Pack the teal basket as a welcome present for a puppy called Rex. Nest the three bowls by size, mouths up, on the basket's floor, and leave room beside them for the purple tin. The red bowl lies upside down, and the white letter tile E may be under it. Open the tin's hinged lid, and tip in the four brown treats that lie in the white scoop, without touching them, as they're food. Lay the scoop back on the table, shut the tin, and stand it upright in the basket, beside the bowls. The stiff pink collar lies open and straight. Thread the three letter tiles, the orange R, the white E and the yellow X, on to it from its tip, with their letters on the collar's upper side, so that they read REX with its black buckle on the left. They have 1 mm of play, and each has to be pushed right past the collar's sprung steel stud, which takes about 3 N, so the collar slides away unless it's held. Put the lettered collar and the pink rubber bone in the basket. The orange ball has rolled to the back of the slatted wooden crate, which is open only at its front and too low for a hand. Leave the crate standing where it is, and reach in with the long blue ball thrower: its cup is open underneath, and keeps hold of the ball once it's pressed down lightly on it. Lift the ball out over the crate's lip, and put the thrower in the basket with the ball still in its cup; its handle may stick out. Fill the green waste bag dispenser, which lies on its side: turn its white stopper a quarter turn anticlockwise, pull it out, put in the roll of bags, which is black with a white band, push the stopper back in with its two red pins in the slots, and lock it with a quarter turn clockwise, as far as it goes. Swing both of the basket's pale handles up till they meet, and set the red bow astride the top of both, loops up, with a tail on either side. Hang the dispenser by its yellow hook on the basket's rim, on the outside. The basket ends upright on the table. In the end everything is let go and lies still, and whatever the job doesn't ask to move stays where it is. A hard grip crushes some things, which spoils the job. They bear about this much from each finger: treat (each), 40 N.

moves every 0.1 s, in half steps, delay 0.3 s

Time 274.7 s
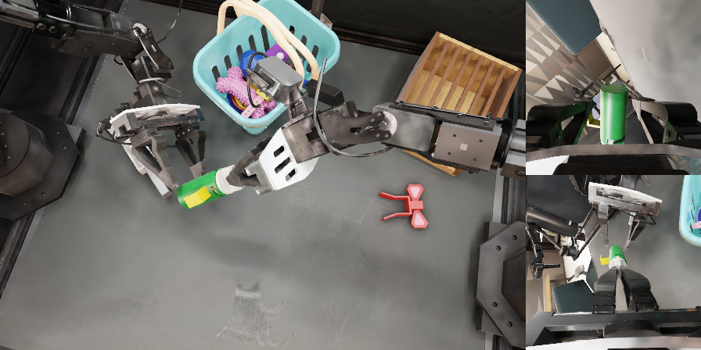C573 R483627290422562490545566560010 L466640294536527411448426457059

R509360514499504496491 L501492512
R520392534493514487491 L501494506
R533416556485524479491 L503494505
R547452584478538464491 L503494505
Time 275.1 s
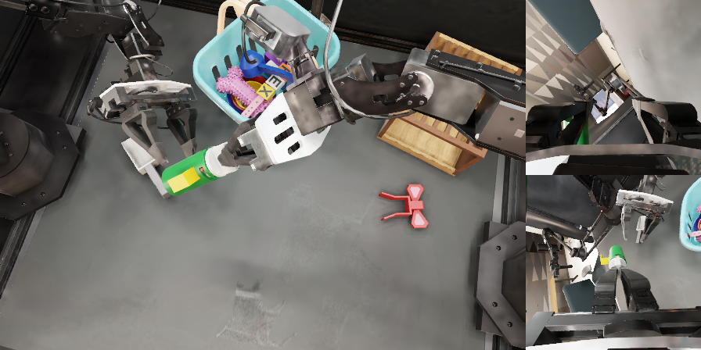C573 R483604290423563491547566558010 L464638300536527411448426457059

R557480600471546455491 L503494505
R575502608471556451491 L503496505
R589508611471564451491 L503496503
R597508603473570455491
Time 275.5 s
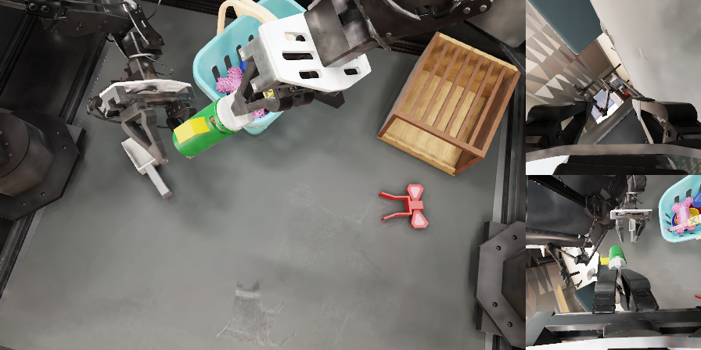C573 R491592302434575496569563537010 L464638300536527411448426456059

R601508596476572456491
R607502583480574457491
R611500575481576459491
R606508562484574465491
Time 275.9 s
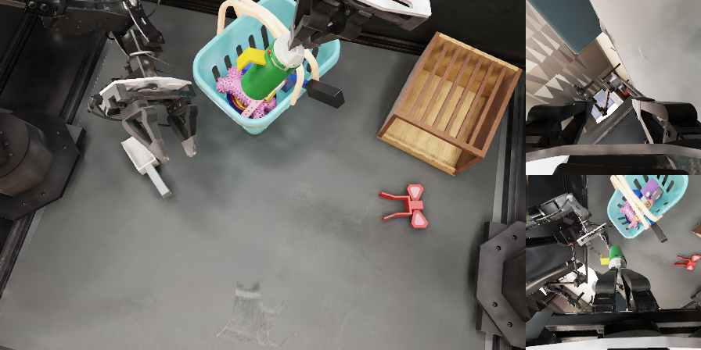C573 R507593321457590504590543492010 L464637300536527411448427456059

R600520551486570466491
R579546540488556472491
R560568530488542476491
R539604518489526478491
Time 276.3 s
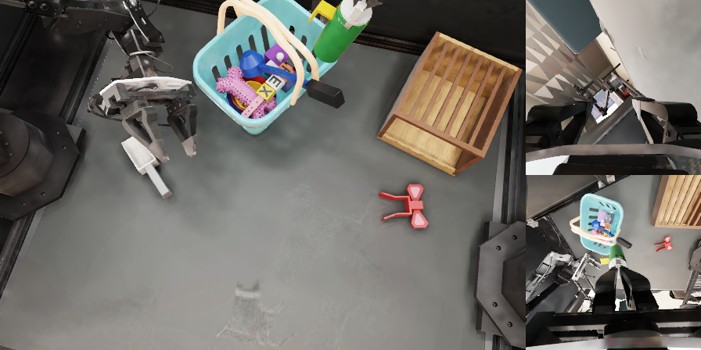C573 R526594332481598508583520447010 L464637300536527411448427456059

R526624508490516484491
R509624504491506488491
R503618505493504489491
R495594513496504493491
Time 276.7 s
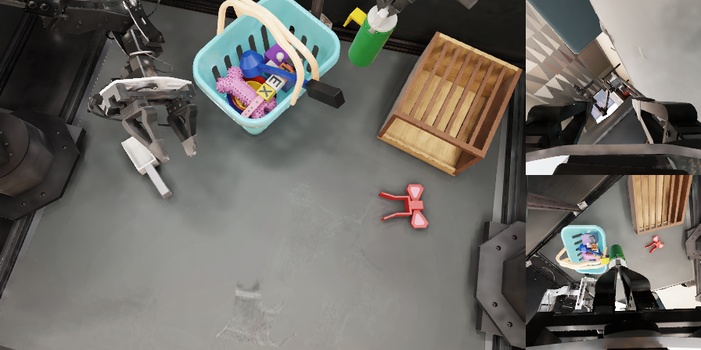C573 R533610337494600503573506432010 L464637300536527411448427456059

R486578520494502493491
R477554526497502495491
R473540533497502495491
R479518525
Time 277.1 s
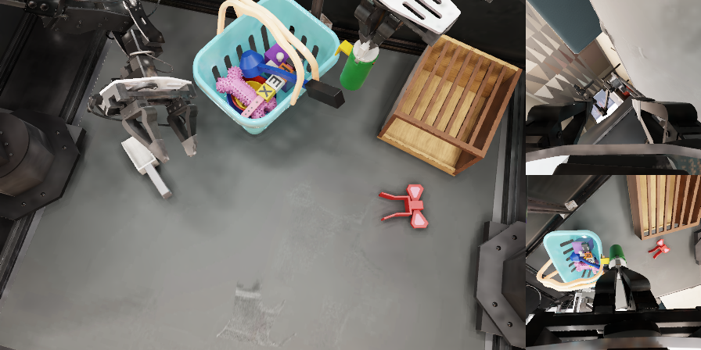C573 R531626339497600501572503431010 L464637300536527411448427456059

R492508512
R499502504
hold
hold
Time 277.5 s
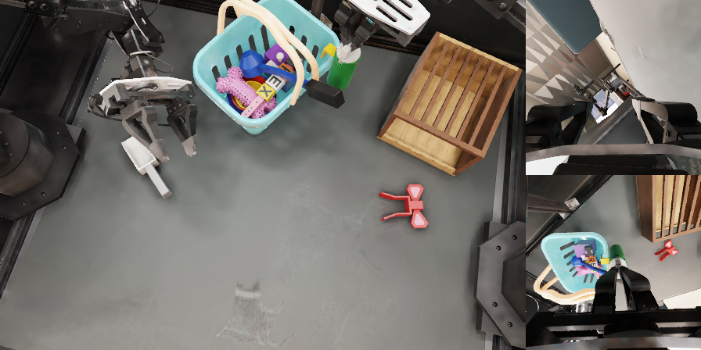C573 R527631342498600500573501431010 L464637300536527411448427456059

hold
hold
hold
hold
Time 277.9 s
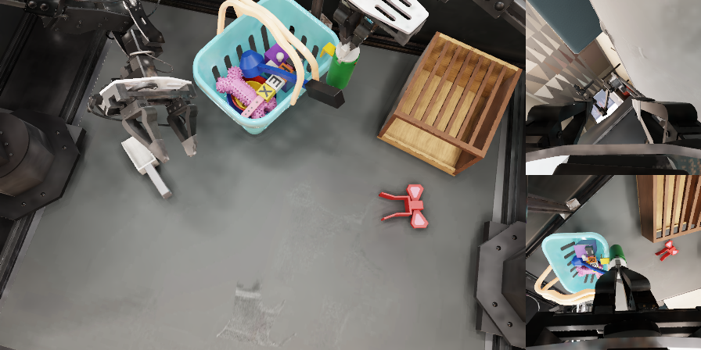C573 R527631343498600500572501431010 L464637300536527411448427456059

hold
R502510500500504500491
R502520502500510500491
R504528499500508500491
R505530497
R505530497
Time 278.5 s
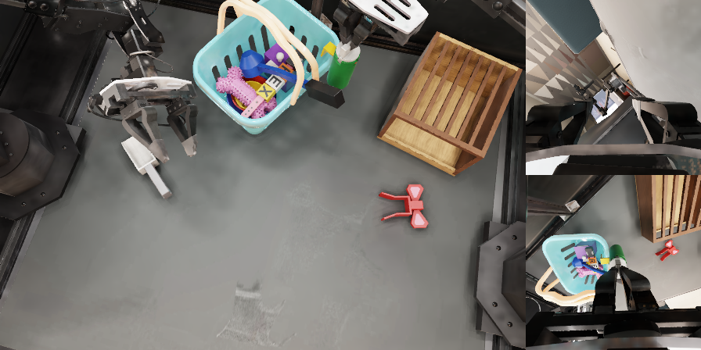C573 R527632343498600500570501429010 L464637300536527411448427456059

R505526497
R505526497
R505528497
R505520497
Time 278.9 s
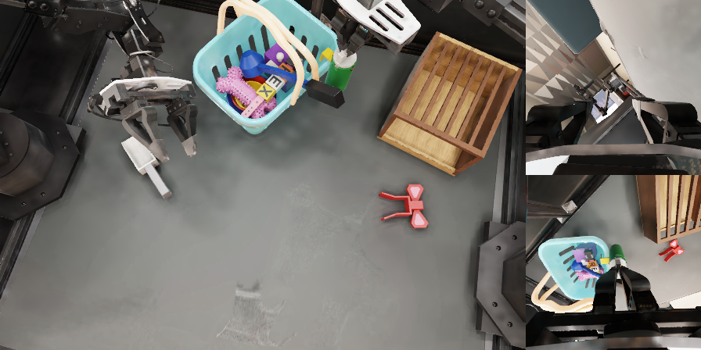C573 R527636343498600500569501428010 L464637300536527411448427456059

R505510497
R505506497
R507508496
R505506497
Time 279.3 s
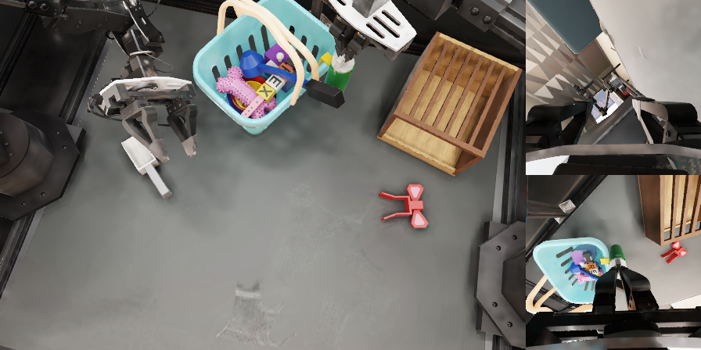C573 R527639343498600500569501428010 L464637300536527411448427456059

R505506497
R506504499
R504504499
R504504499
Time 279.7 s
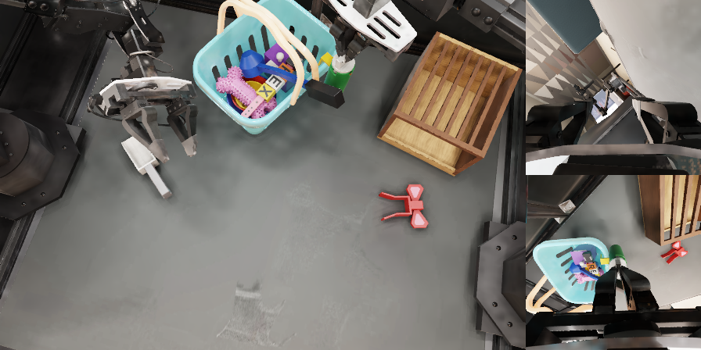C573 R527639343498600501569502428010 L464637300536527411448427456059

R504504499
R502504502
hold
hold
R502504500
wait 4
R500502502498500498521
R500504502498500498521
R500502500500500500516
R495496503
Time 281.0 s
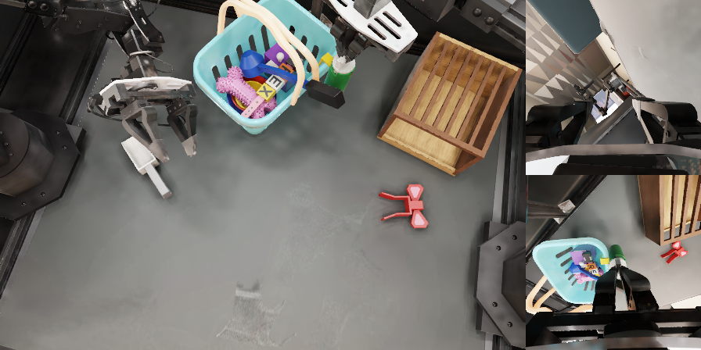C573 R527640343498600500569501427014 L464637300536527411448427456059

R495496503
R495496503
R494496501
R495476503
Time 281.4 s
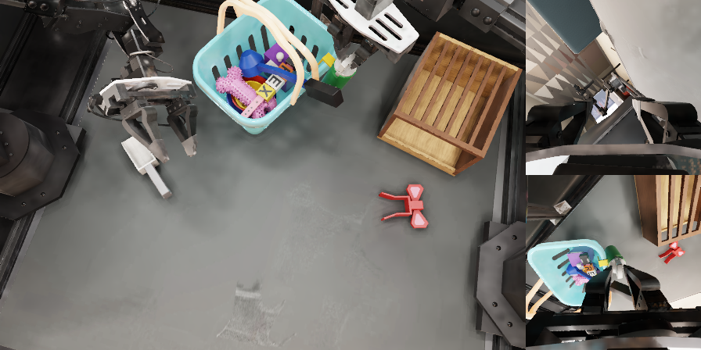C573 R528640343500600499569499427029 L464637300536527411448427456059

R494452501
R500430484503508503500
R502418465504516509500
R515430423505530515500
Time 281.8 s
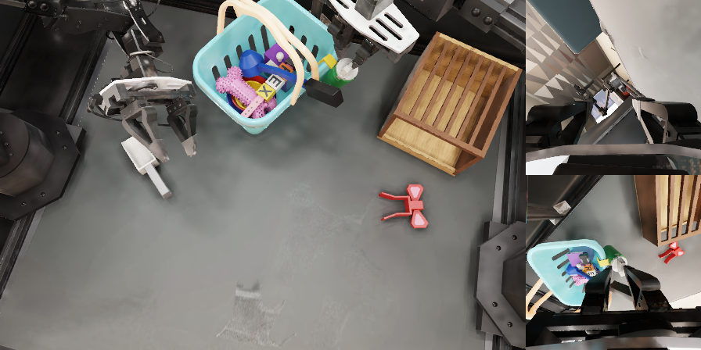C573 R529639342500600498568498427030 L464637300536527411448427456059

R530454389504538518500
R539484370502542518526
R546502365500542518526
R551518372500540516515
